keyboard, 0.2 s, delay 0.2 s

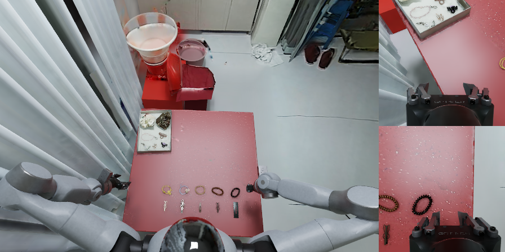R 325 1257 253, 0 99 10, 100 0 -3, 35. L -364 1246 313, 24 89 39, 85 0 -53, 71. Camera 1357, -1 89 46, 100 1 0

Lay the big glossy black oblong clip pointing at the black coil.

R> r1 w1
